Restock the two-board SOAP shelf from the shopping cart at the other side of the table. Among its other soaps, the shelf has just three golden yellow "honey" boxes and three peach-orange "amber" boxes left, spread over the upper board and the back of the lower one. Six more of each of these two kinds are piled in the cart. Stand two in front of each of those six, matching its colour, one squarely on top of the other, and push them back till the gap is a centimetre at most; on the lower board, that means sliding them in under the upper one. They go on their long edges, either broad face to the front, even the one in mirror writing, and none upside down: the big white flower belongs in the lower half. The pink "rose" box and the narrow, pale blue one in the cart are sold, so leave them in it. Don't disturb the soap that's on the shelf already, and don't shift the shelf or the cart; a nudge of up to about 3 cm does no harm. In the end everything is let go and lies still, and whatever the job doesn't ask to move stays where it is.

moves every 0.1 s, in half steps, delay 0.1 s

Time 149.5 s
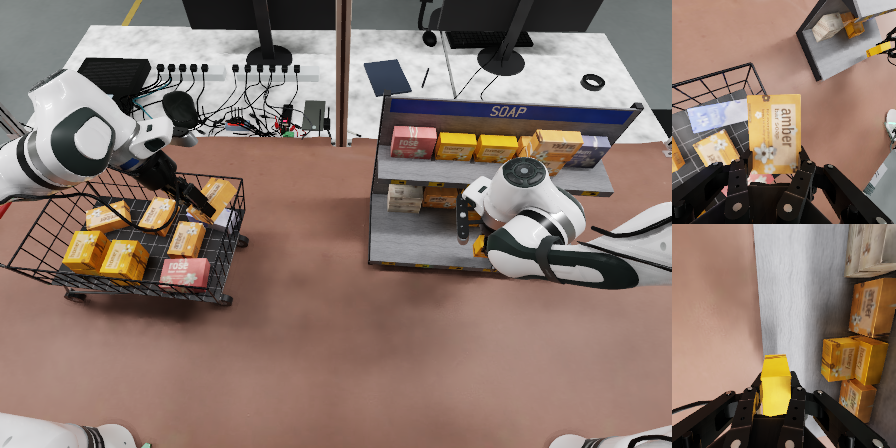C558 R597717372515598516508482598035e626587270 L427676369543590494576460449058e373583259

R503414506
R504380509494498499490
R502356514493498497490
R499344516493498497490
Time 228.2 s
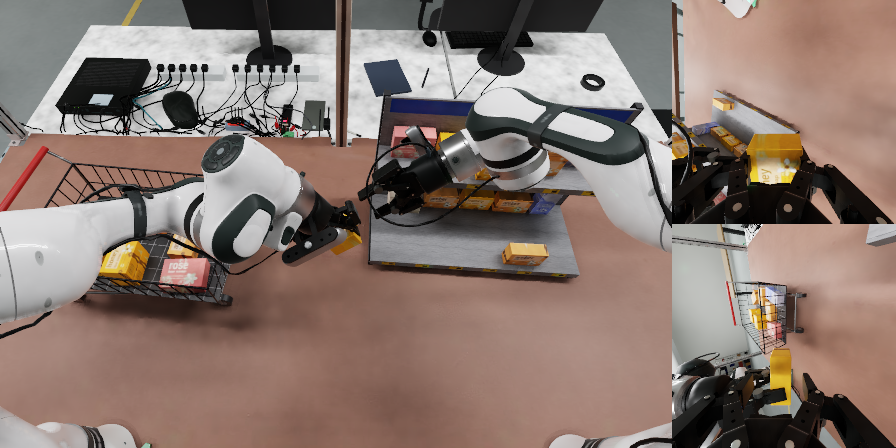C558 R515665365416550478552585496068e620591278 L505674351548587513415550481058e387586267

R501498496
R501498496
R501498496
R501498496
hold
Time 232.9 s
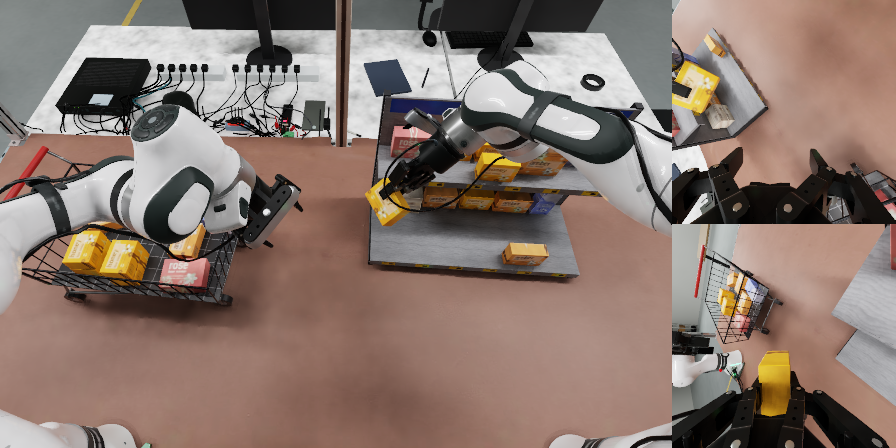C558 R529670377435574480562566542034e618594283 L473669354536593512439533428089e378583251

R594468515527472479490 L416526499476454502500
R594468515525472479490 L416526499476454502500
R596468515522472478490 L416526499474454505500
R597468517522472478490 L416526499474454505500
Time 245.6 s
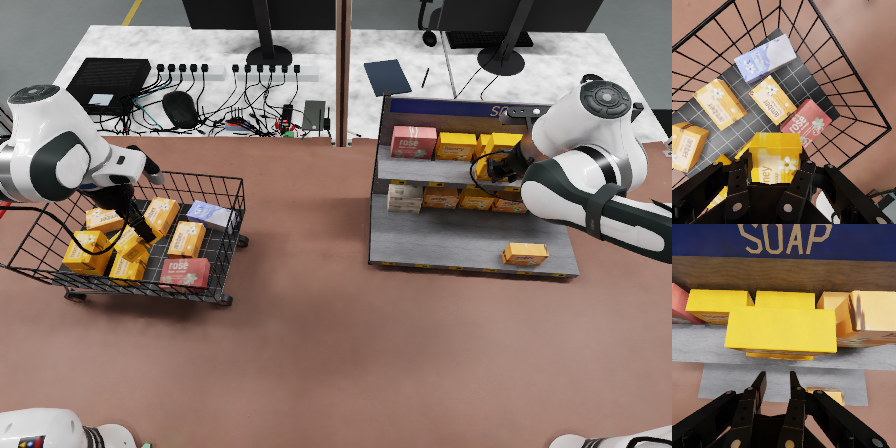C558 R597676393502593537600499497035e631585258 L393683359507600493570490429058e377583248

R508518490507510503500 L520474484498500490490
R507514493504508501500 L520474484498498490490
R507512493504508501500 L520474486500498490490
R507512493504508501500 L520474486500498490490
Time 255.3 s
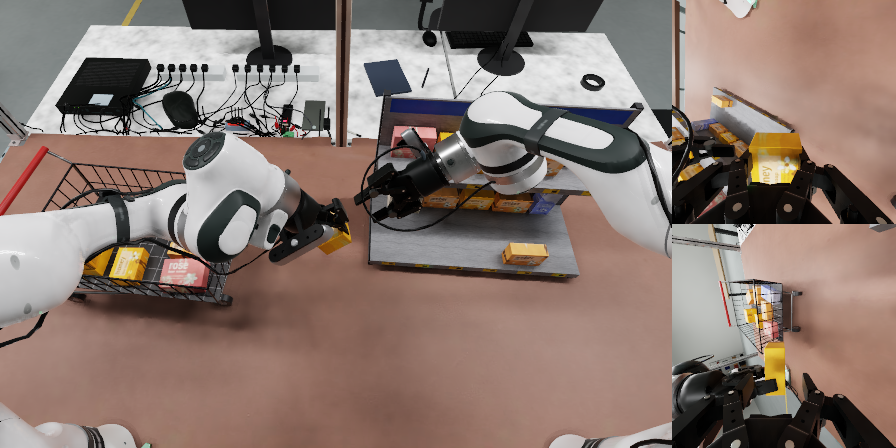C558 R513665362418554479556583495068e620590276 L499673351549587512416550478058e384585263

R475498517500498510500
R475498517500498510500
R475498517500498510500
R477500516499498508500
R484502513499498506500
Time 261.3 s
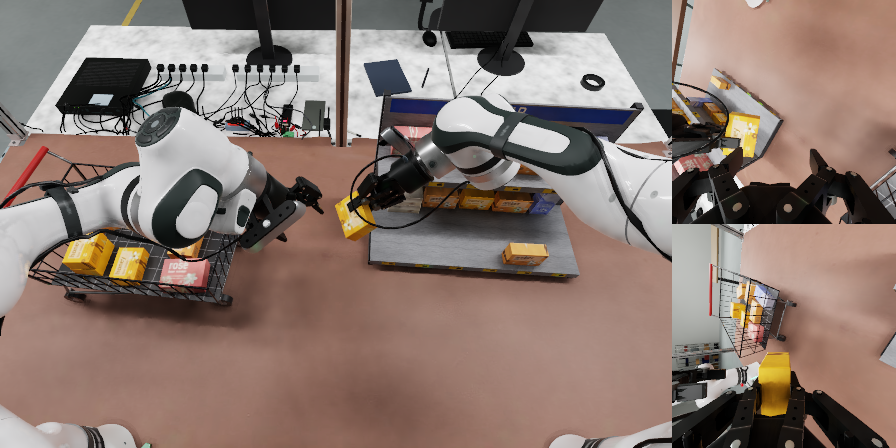C558 R511674370427565481561575525034e615594283 L483664352544589514422546457089e378583253

R597464509530470474490 L406522499477454506500
R599468510530468474490 L406522499477454506500
R598468513528468473490 L404522499477454506500
R598468513528468473490 L404522499477456506500
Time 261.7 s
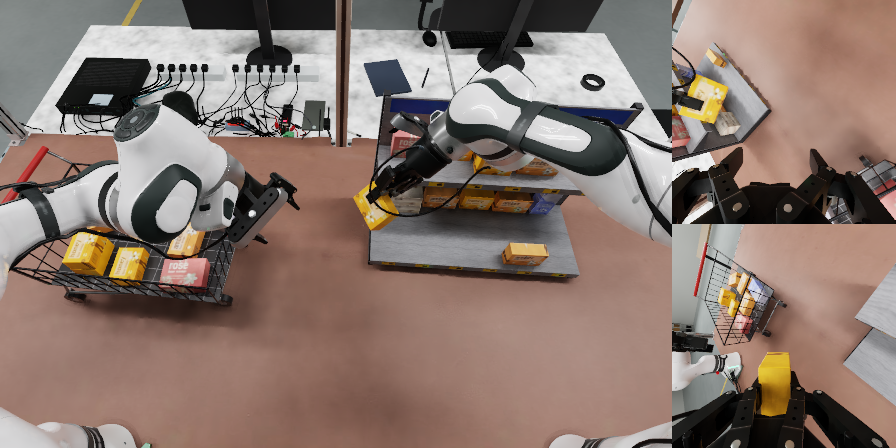C558 R522670373436575483563563546034e617593281 L471667354540591513433539437089e376583250

R598468513528468473490 L406522499477456506500
R600468514526466473490 L406522499477456506500
R601470516525466471490 L408522498477454506500
R602474522523464469490 L408522496477454506500
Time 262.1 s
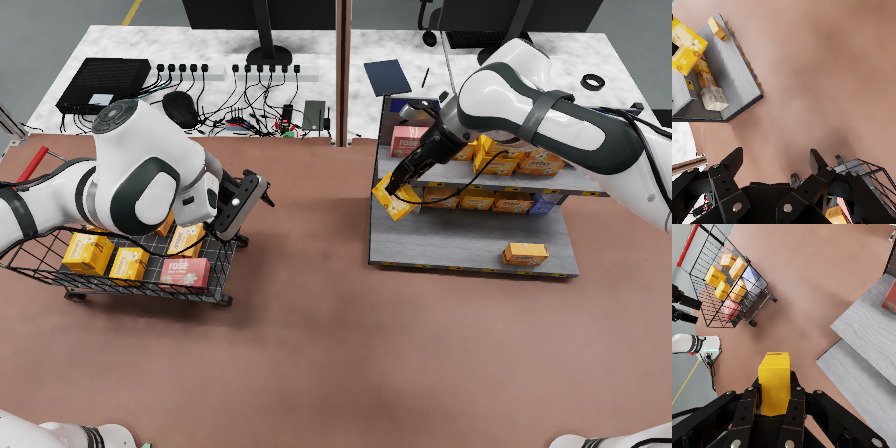C558 R532666378447584486559548564034e618592280 L459669356536593511447529420089e375583247

R600476527523464469490 L410520496477456506500
R596482534521464470490 L410520496477456506500
R593488542519464468490 L410520498477456506500
R589498551516464467490 L410520498477454506500
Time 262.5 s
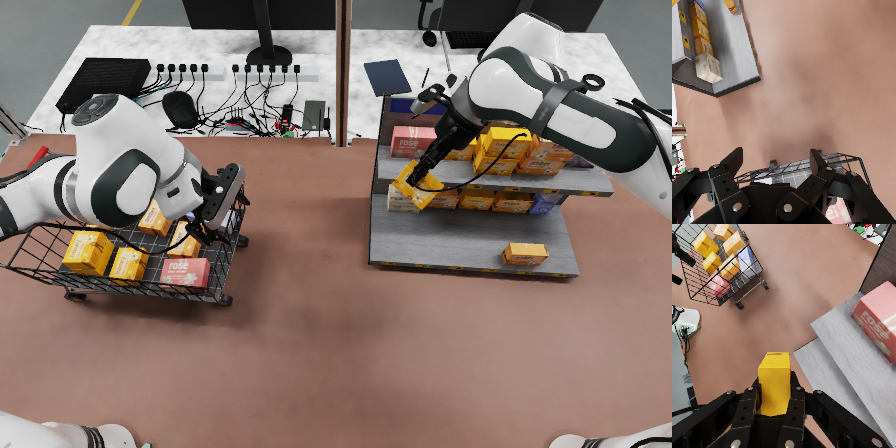C558 R543663382460591489550532580034e619593281 L447672358532595508465519408089e374583246

R586504558516464467490 L410520498477454506500
R580508563514464467490 L412520496477456506500
R581510565514464467490 L412518496479456506500
R581508567512464467490 L414518495479456506500
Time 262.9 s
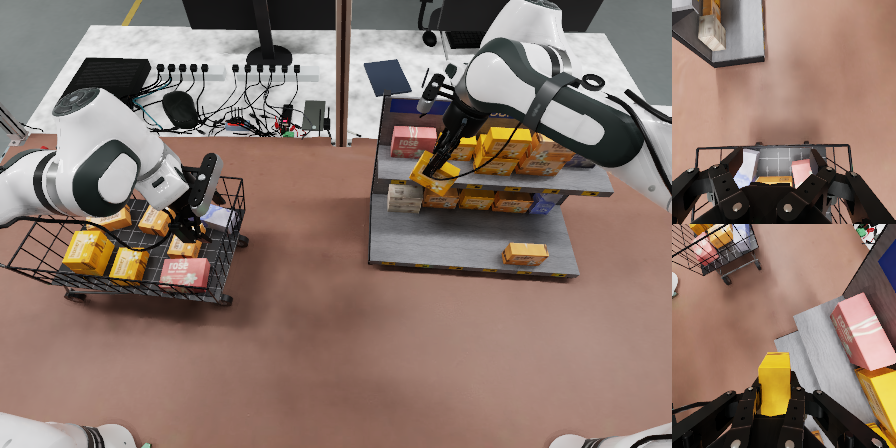C558 R552663390473596492537518591034e618595286 L434674359528596504486508401089e374583246

R581506567512464465490 L414518497481454508500
R581506567512464465490 L414518497481454508500
R579506567514466467490 L416520497481454508500
R571518556511472470490 L416520495483454507500
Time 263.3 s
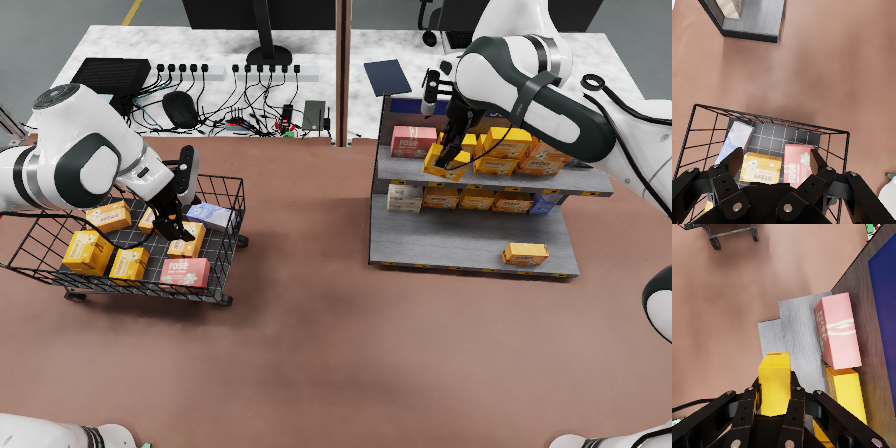C558 R560665399487599495520507598034e615600292 L422676361525597501508499400089e374583247

R565530545509478474490 L416520497483454509500
R554536529506486479490 L416520497484454511500
R544538518505494483490 L418520497486454511500
R537530512504498487490 L418520499486454511500
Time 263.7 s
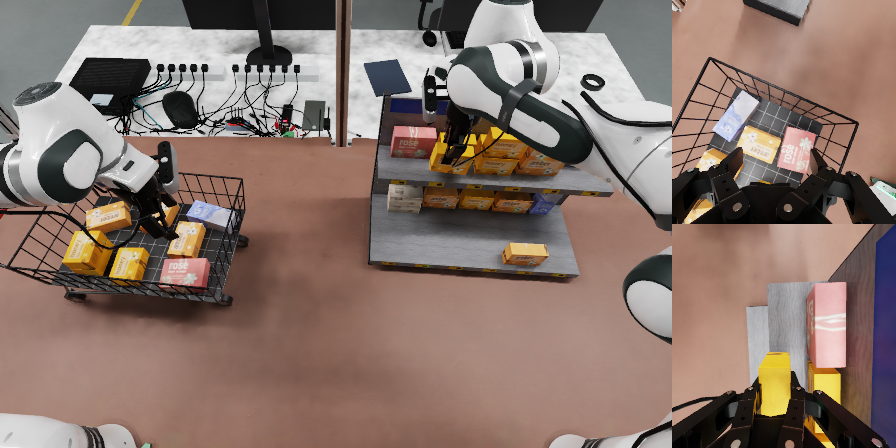C558 R565671405495600498508502600034e614603296 L410678362521598500530493405089e374583247

R535522504504500489490 L419522500486454511500
R536510499504500489490 L419524500486452511500
R538500497502500489490 L421524502486452511500
R538494497502500489490 L421526504486454511500
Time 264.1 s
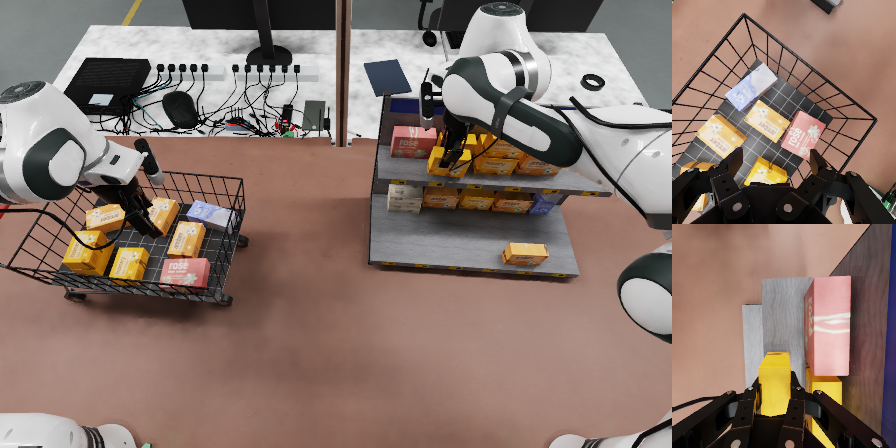C558 R565675407495600498507502600034e613604297 L398680363516599499552491415089e374583247

R538492497502500489490 L421528504486454511500
R538492497502502489490 L422530508486454511500
R538492497502502489490 L423532510483454509500
R536492498502502489490 L423530510483454509500
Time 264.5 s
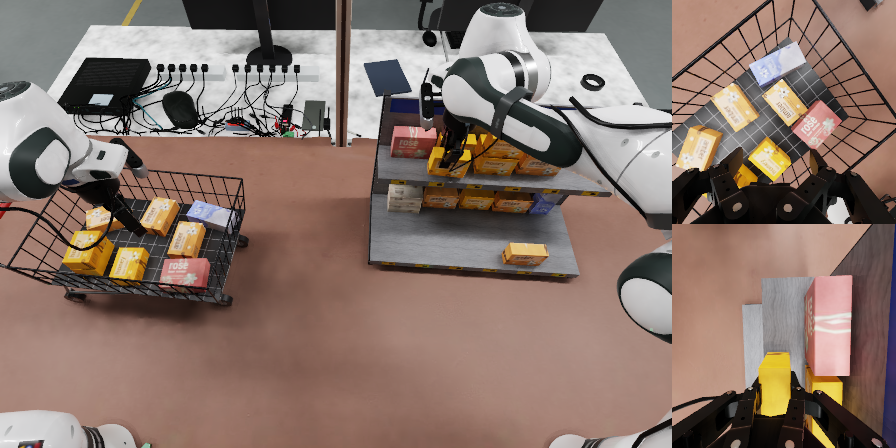C558 R565676407495600498507502600034e613604297 L386682364510599498570491429089e374583249

R536492496502502489490 L423528514483454509500
R536492496502502489490 L422526516483454509500
R536492496502502489490 L422524520483452509500
R536492496502502489490 L422524520483452509500
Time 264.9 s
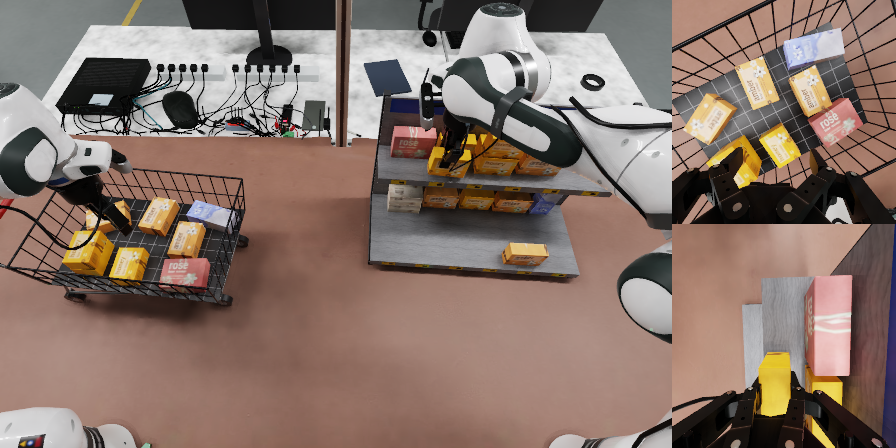C558 R565676407495600498507502600034e613604297 L374685365506600495585492448089e374583252

R536492496502502489490 L423524522483454509500
R531492494502502489490 L425524522483454509500
R523492492501502492490 L427524521485454509500
R514492487 L446520518487466506500
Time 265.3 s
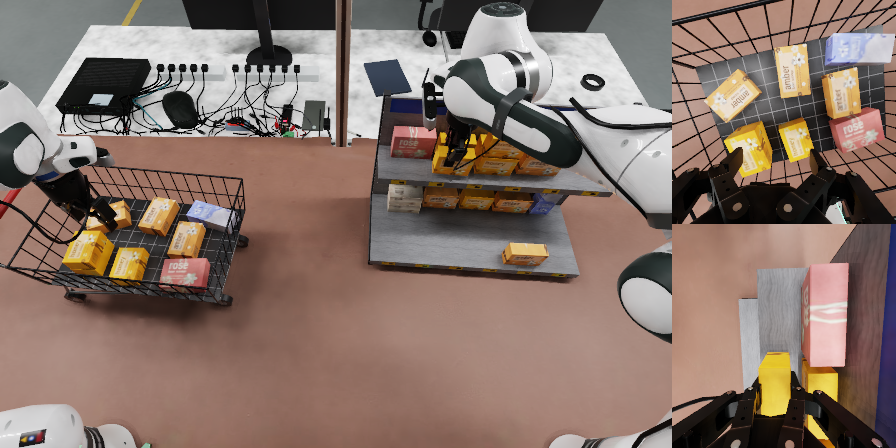C558 R568676408498600500507500600034e613604297 L362688366503600491595495469089e372583258

R510494486 L452518515489470506500
R507494484 L458516514489472504500
R507494484 L460516513489474504500
R507494484 L468514512491480504500
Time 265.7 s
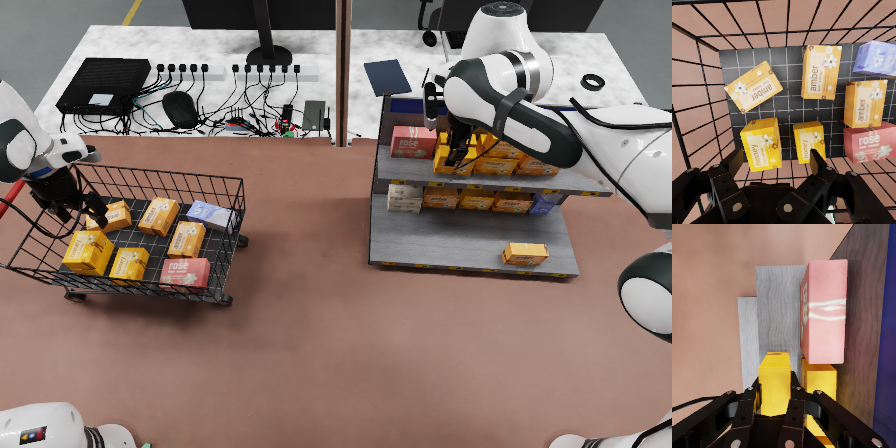C558 R569676408499600500507500600034e613604297 L355689368501599489599497484089e370584262

R507494484 L470514512491482504500
R507494484 L474514511491484504500
R506494487 L475514509490484502500
R503494491 L475514511490486502500
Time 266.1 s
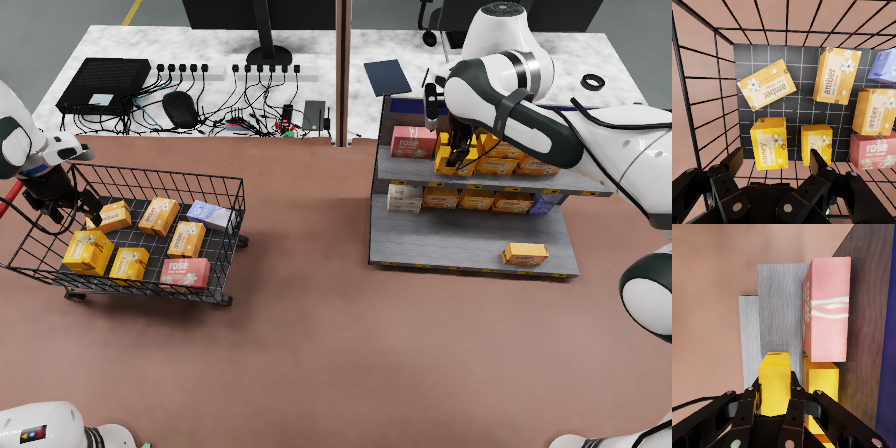C558 R569675407500600500507500600034e614604297 L351690368500599487600499492089e369584264

R501498494 L479514510492488501500
L479514510492488501500
L479514508492486501500
L483512507492488501500
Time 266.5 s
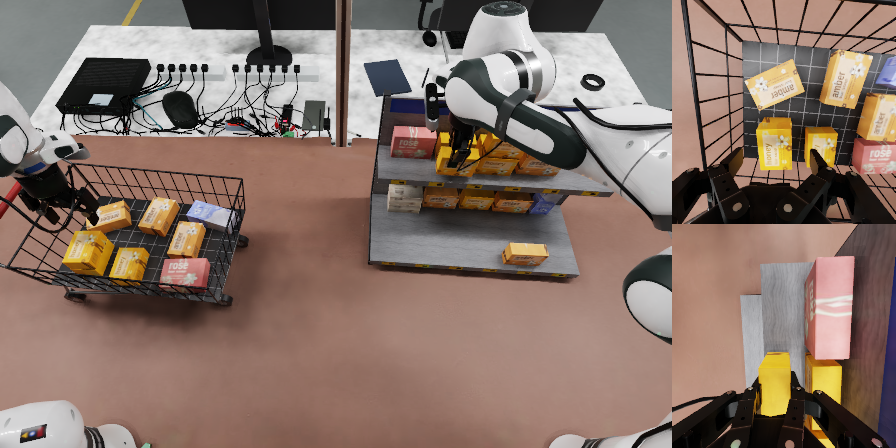C558 R569675406500600499507501600034e614603296 L348690369500599486600499497089e369584266

L487512506492492501500
L491510508492494501500
L495510507494496501500
L495510507494496501500
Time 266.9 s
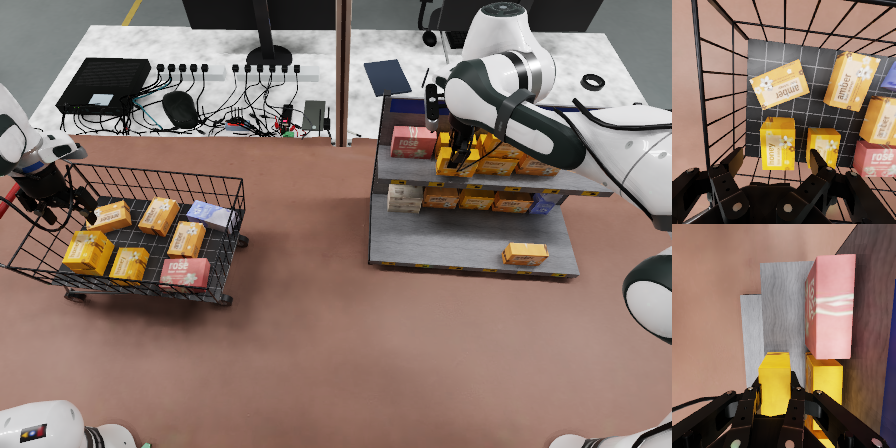C558 R570675406500600499508501600034e614603296 L347691369500599485600500500089e368584267

L497510505494496501500
L497510505494496501500
L497510505494496501500
L497510507494498499500
L497510507494498499500
L497510507494498499500
L497510505494498499500
L497510505494498499500
L497510507
L497510507
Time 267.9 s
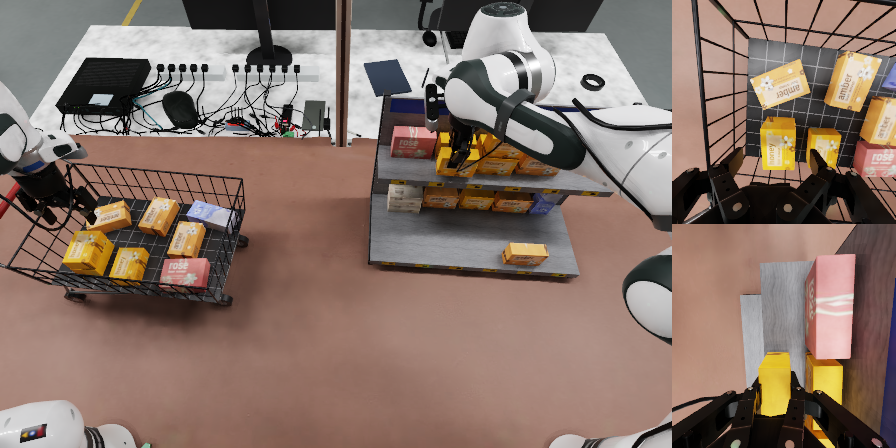C558 R570675406500600499508501600034e614603296 L347691369500599484600500500089e368585268

L497508505
L497506505
L496506503
L496506503
L496506503
L496506503
L496506503
L496506503
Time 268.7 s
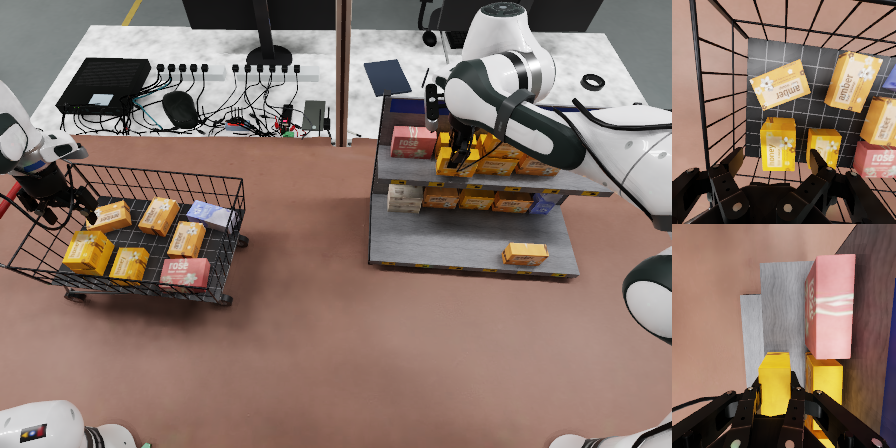C558 R570675406500600499508501600034e614603296 L347691369500599484600500500089e368585269

L499504504
hold
hold
hold
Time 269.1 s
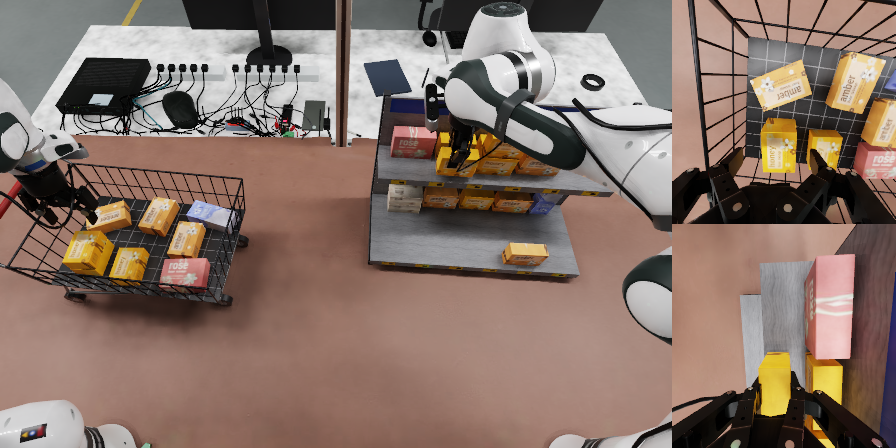C558 R569675406500600499508501600034e614603296 L346692370501598482600499501089e367585270

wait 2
R500506502 L502510498
R502510502500498502490 L501520496
R504516501 L503538491
R506520499 L502554489
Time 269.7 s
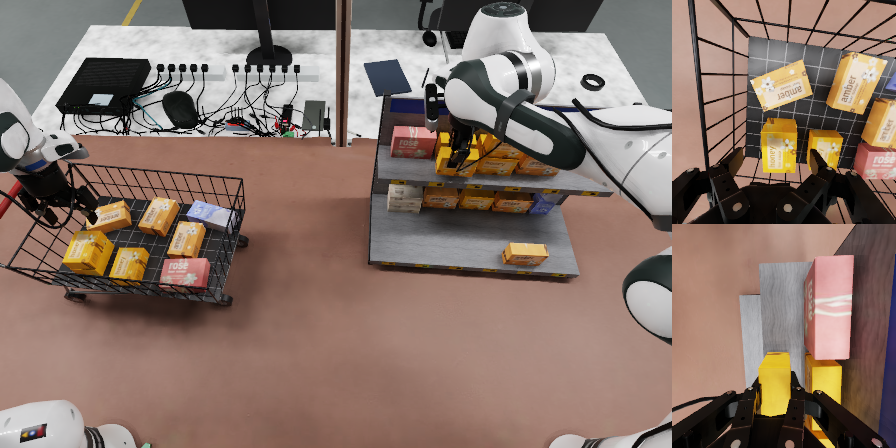C558 R569675406500600500508500600034e614603296 L346693370501598482600500501089e367585271

R508522497499498504490 L502562489
R508520497 L502566489
R505512495 L500560490
R505506495 L500554490
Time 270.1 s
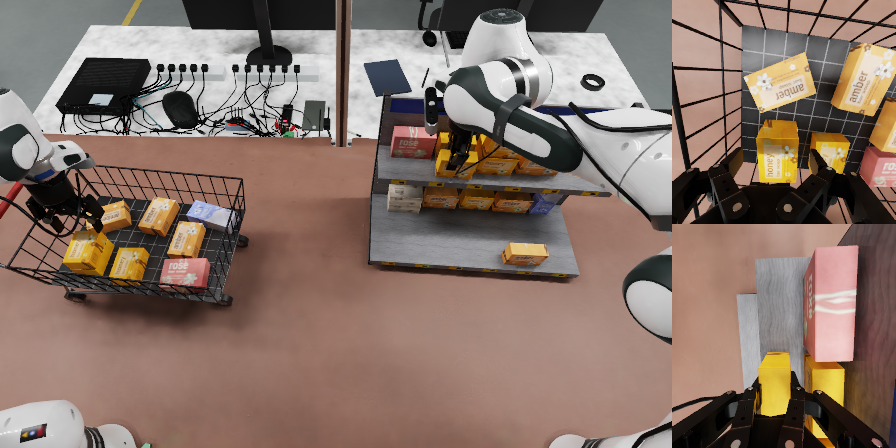C558 R570678407500600500508500600034e614603296 L346700368501598480600499501089e367586273

R503502493499496504527 L500548490
R503500493499496504527 L500546490
R503500493499496504527 L499538492
R503502493499496504518 L499532494
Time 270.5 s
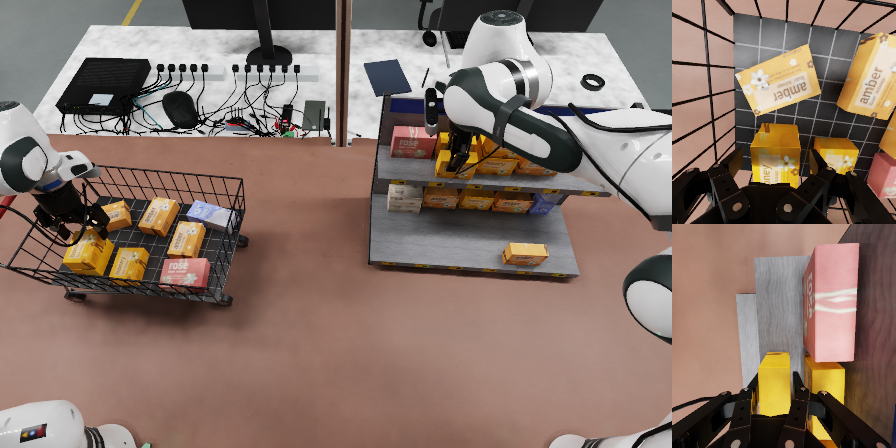C558 R570678407500600501509499600049e614603296 L347706367501598480600499501089e366586275

R503484493499496504506 L497524496
R503466493 L497516496
R503446491 L497512496
R503432491 L497510496
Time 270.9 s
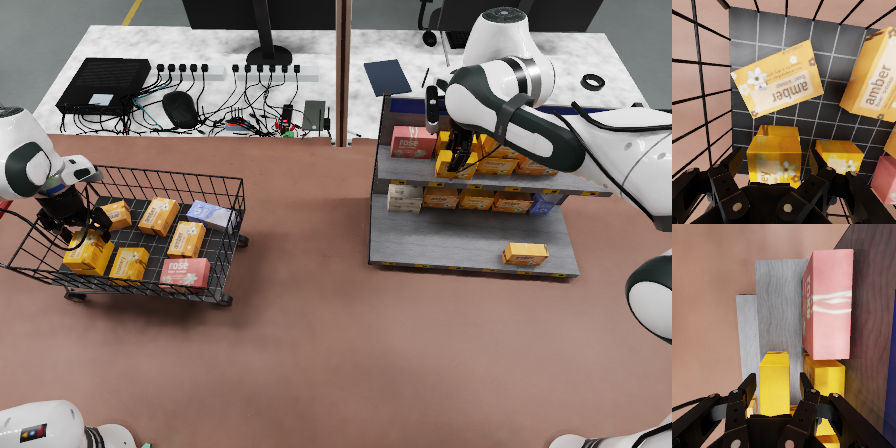C558 R570676407500600502509498600061e614602295 L347709367501598480600499501089e366587275

R503438493494496503500 L497510496504498501460
R501450496494496503500 L497510496504498501460
R502474498494496503500 L497508496504500501460
R500492498494496503500 L497506496504500501460
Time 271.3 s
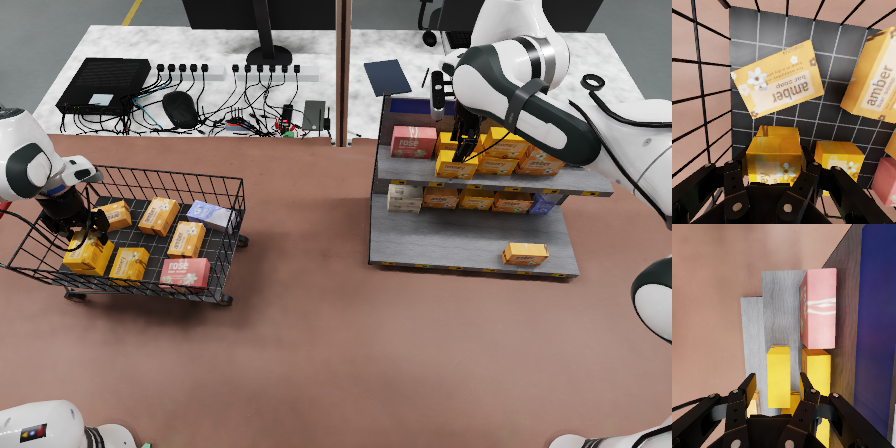C558 R570666406499600502509498600061e615601294 L347709367501598480600499501063e366587275

R500502498494496501500 L499506496504500501460
R500506498494496501500 L499506496504500501460
R500506498494496501500 L499484496504500501460
R500504498494496501500 L499460496
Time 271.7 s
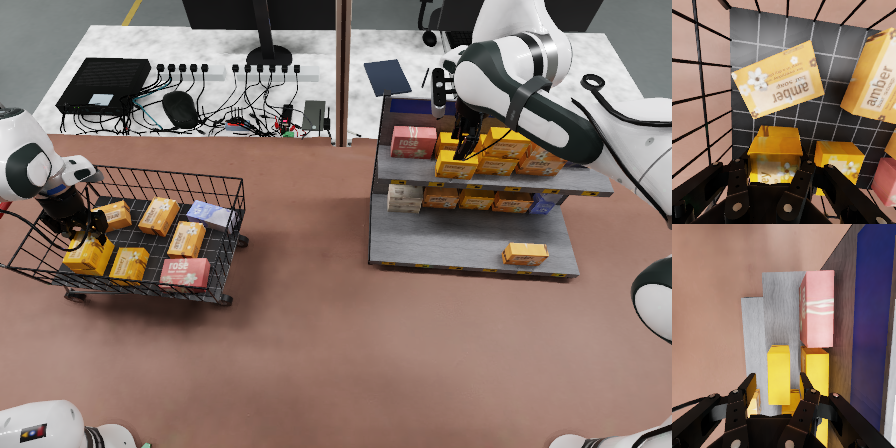C558 R570665406499600502509498600061e615601294 L347709367501598481600499501058e366586275

R500504498494496501500 L509440494502492500490
R500504500494496503500 L521422490500486500490
R500504500494496503500 L538422487496476499490
R500504500494496503500 L552432486495472497490
R498504500494496503500 L557448488495474495490
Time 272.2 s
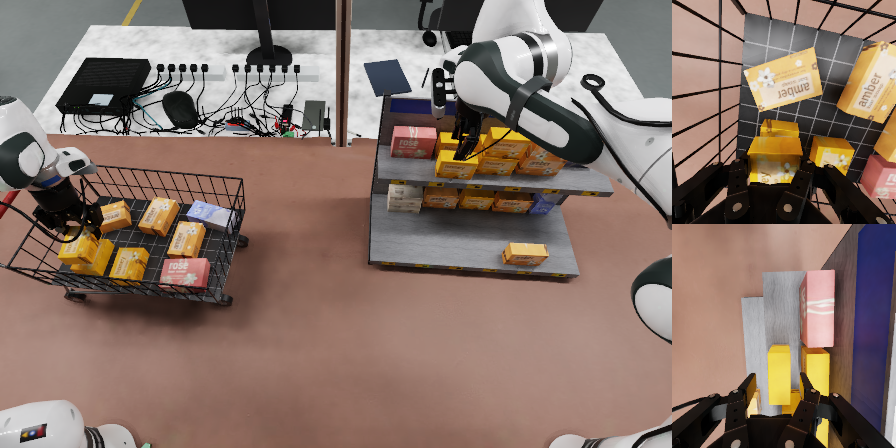C558 R570665406499600502509498600061e615601294 L347702367501598479600501509058e367586273

R498504500494496503500 L559464489497476492490
R498504500494496503500 L555472490496478491490
R496504501 L553476490496480491490
R494506501 L549476491496482491490
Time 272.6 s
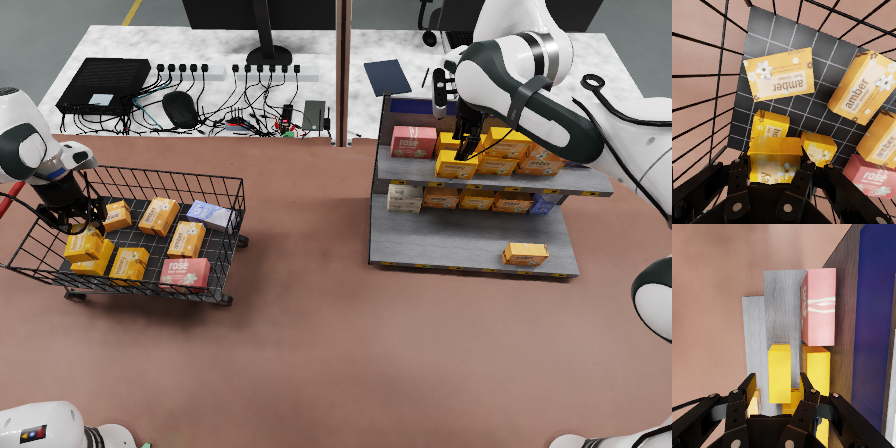C558 R571665406500600502508499600061e615601294 L352698366503597477598502521058e367586272

R494506503 L544476494498486490490
R494506503 L544476494499488492490
R494506503 L544478494499486492490
R494506503 L546478494498486490490
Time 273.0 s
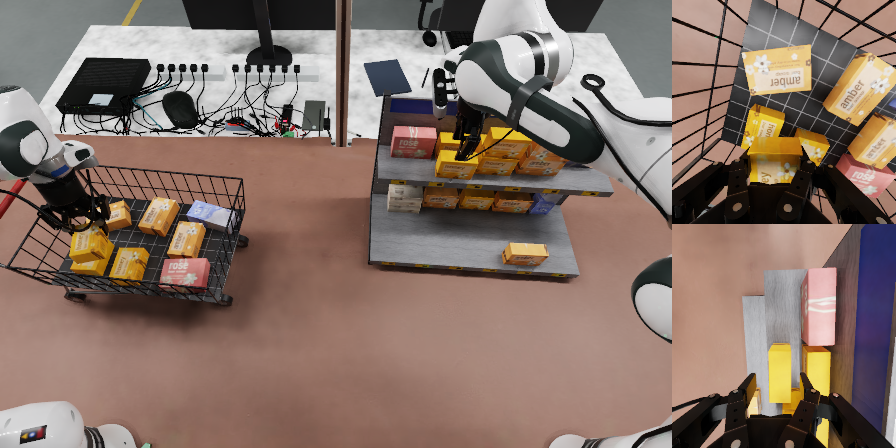C558 R571665406500600501508499600061e615601294 L355697365505597475596502527058e368586272

R494506503 L542478494498490490490
R492504503 L534480496501494492490
R491504504 L530480499501496492490
R490502502 L530482497501496492490
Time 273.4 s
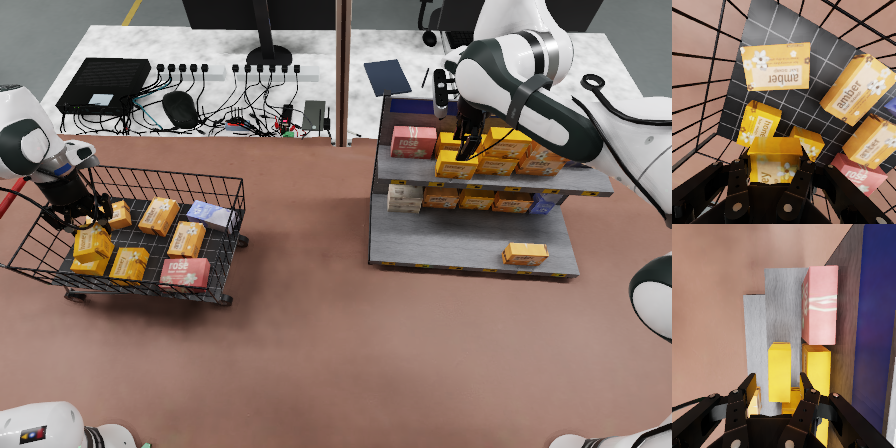C558 R572666406500600500507500600061e615602295 L356697365506596474595502531058e368586272

R490502500 L530482497501496492490
R489500498 L530482497501498492490
R491500497 L530482497501498492490
R493500497 L528482497501498492490
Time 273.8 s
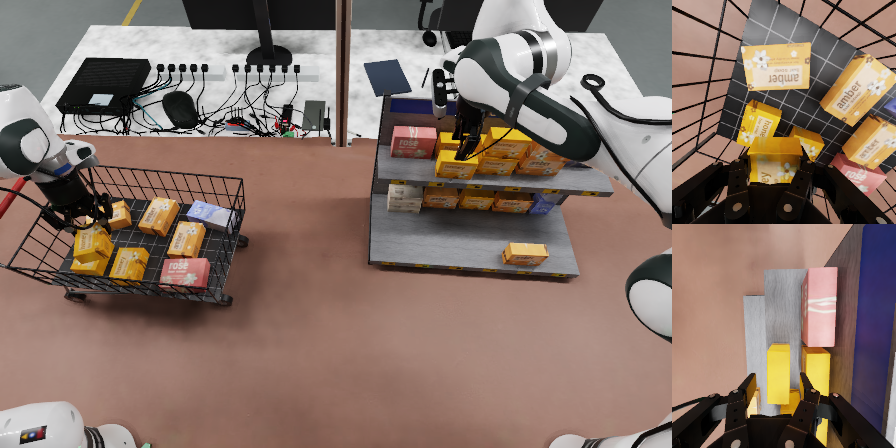C558 R571666406500600500507500600061e614603296 L356697365506596474595502531058e368586272

R493500497 L528482499501498492490
R495500497 L528484499503498491490
R495500497 L528484499503498491490
R495500497 L528484497501498492490
R493500497 L528484497501498492490
R493500497 L528484497501498492490
R496500499 L528484497503498491490
L528484497503498491490
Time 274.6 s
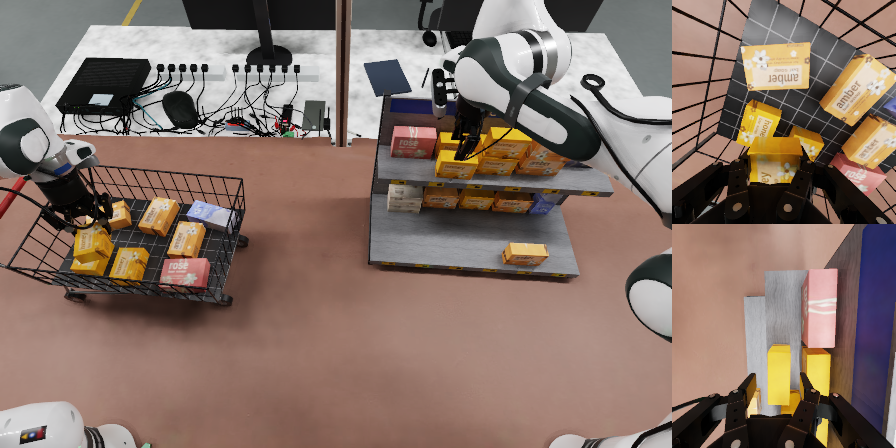C558 R571666406499600500507500600061e614603296 L357697365507596474595502532058e368586272

L524484498501498494490
R496500499 L520484496
R496500499 L518486497
L518486497
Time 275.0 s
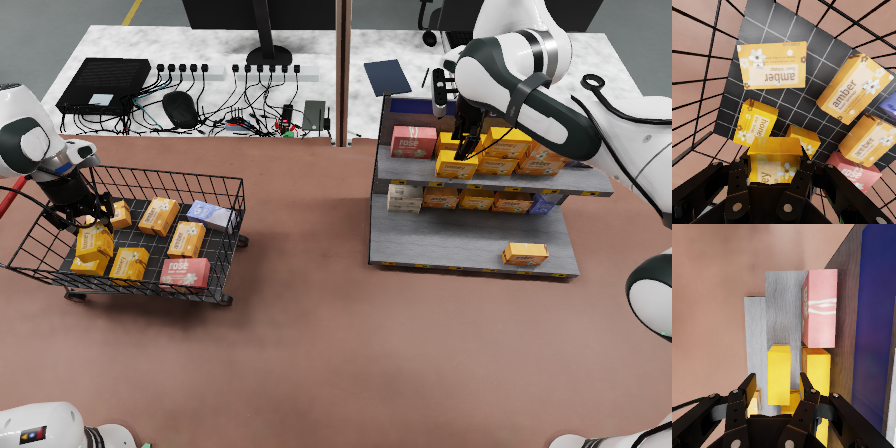C558 R571666406499600500507500600061e615603296 L358696365508596474595501532058e368586272

L518486497
L518488497
L518488497
L518488497
L518488497
L518488497
L513488496
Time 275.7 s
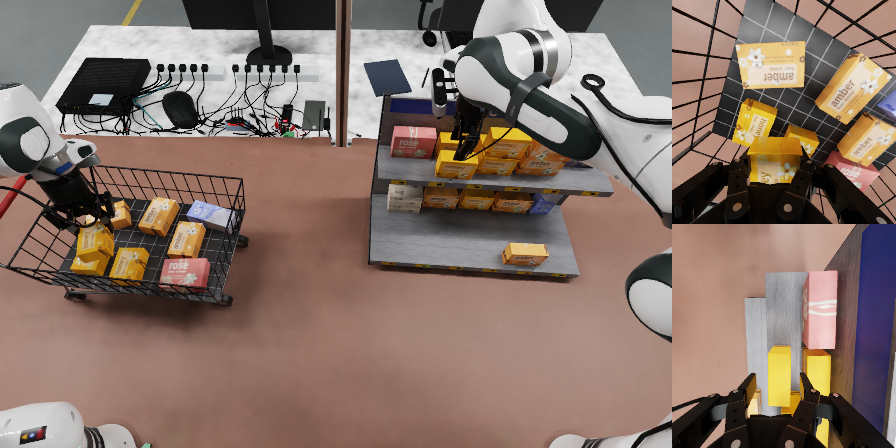C558 R570666406498600499507501600061e614603296 L359696365509596474595500532058e368586272

L509490496
L503492495
L501494496
L501496496
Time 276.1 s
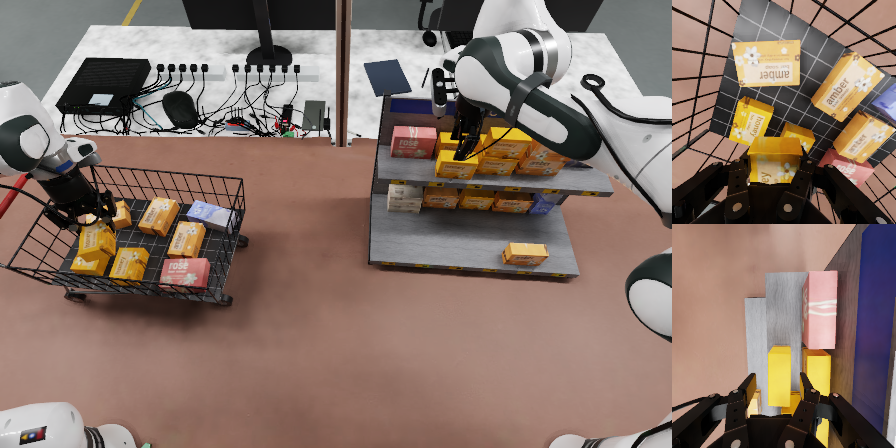C558 R570666406498600499507501600061e614603296 L360695365510596474595499533058e368585272

L501496496
L501498496
L499498496
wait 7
R491494494500510502507 L511490496498492498490
R481490487501518504507 L523480494496484499490
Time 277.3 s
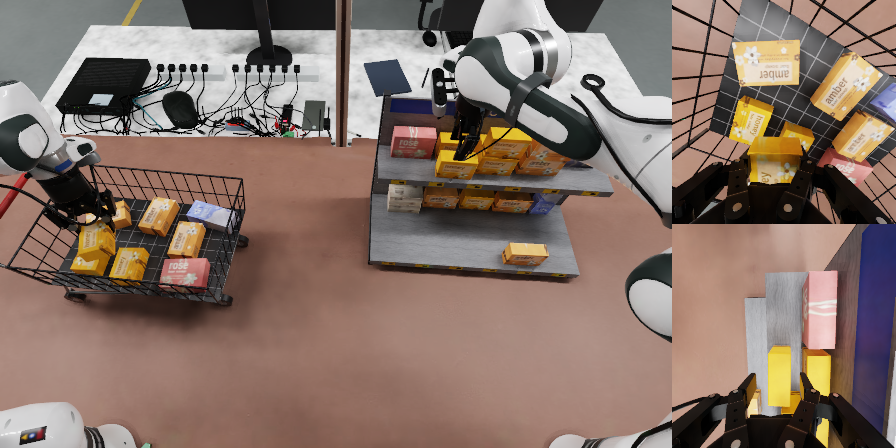C558 R570666406498600499507501600061e614603296 L360694365510596474594499533058e368585271

R465480476501532506506 L541462493492470499490
R452470468503542508500 L556446494488462500490
R444460459504550509500 L569434498486456499490
R441456454506552509500 L571428501484452499490
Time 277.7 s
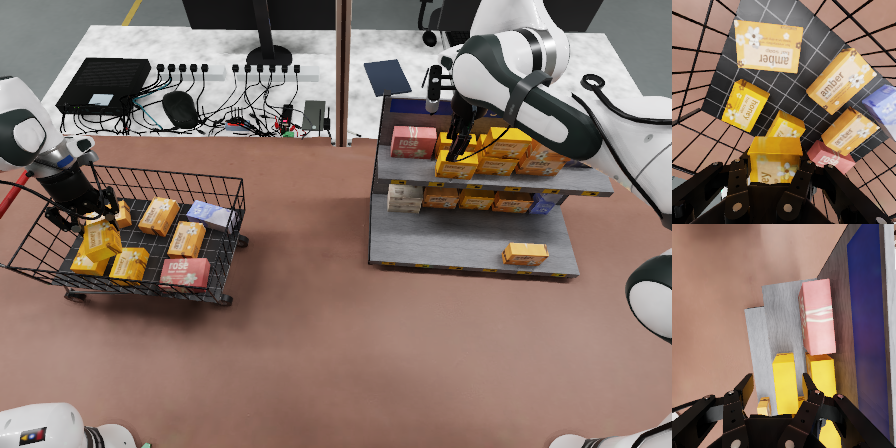C558 R565664404495600499521502598068e614602295 L367690362516595472588499547058e369585269

R460466460505540507500 L550450507488466500490
R462472458503540508500 L548456508488466500490
R459478455504546509500 L554458506486462501490
R453480452502552512500 L564458505482458501490
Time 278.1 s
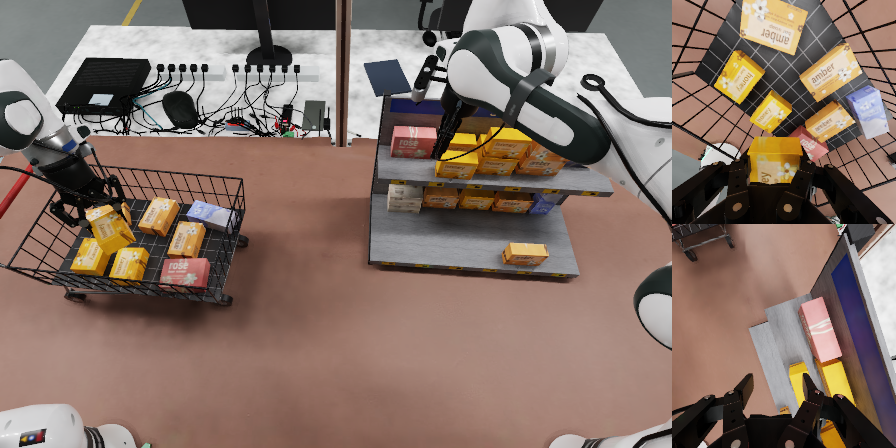C558 R556658400490600502540502591068e613600292 L376681361523592469577502564058e370585268

R447480445502556512500 L568456504482458501490
R445482441500556512500 L572462503480458502490
R444486439500558512500 L572468503480458502490
R444492439501558514500 L574478503478458504490
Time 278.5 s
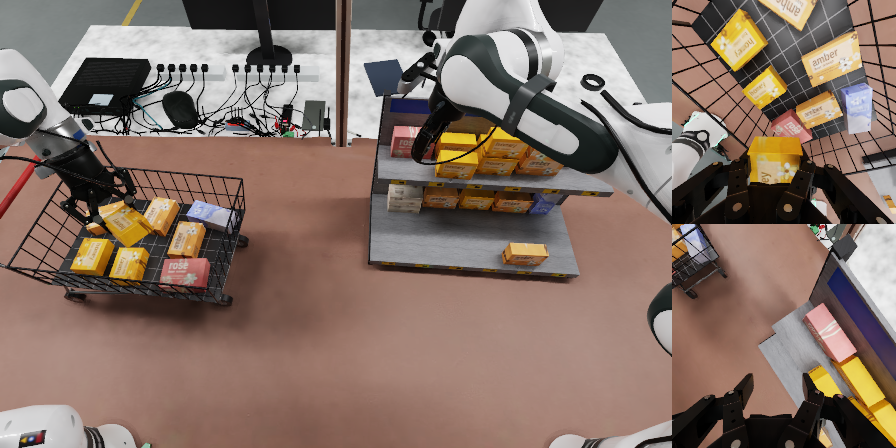C558 R547655395485599504563506578068e613597287 L386675360531589467561509579058e370585268

R444498439499558514500 L576484503476458504490
R446502439499556514500 L577490500476460504490
R448506438497556515500 L578496502476462502490
R448506438497554517500 L576500503474462503490
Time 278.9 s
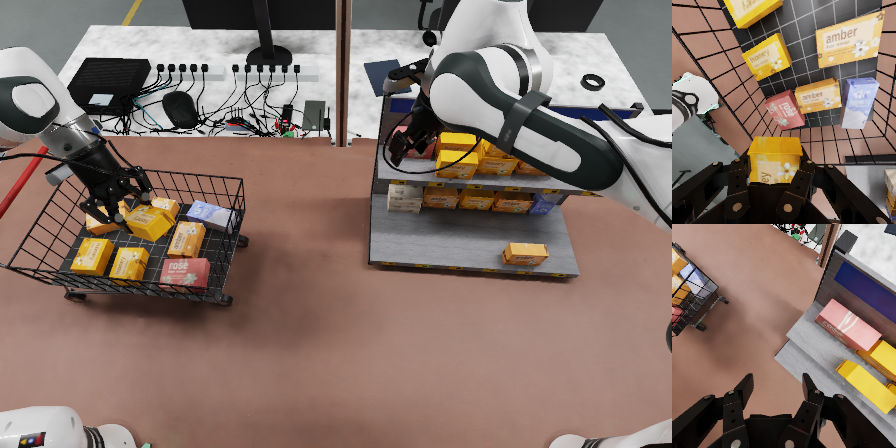C558 R536654389480598508581512557068e613595282 L398672358537586464543518589058e371585268

R448508438497554517500 L576506503474462503490
R449508440497554517500 L578510502472462503490
R450508438495556517500 L580516502472462501490
R450508438495554517500 L580518504472462501490
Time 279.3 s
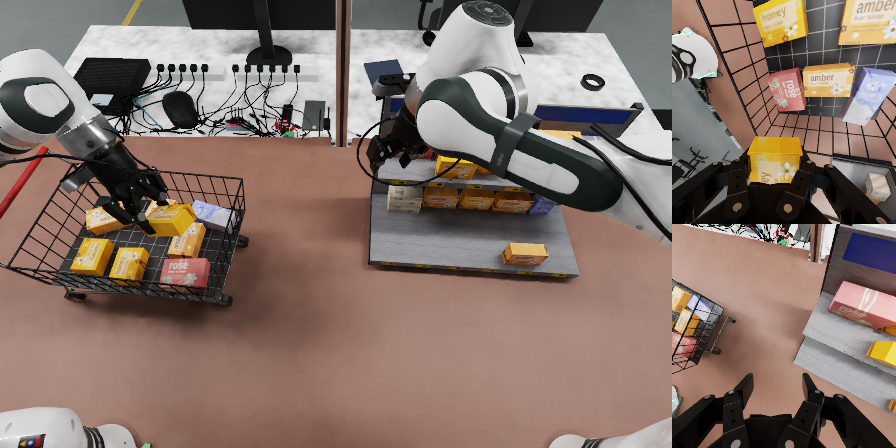C558 R525655382475596511592520534068e613593278 L410670356544581462525530592058e372585268

R450508438493554518500 L578520506472462503490
R450506440493554519500 L579522510472464503490
R450506440491554520500 L581524512472464505490
R450506440491552520500 L582524514472464505490
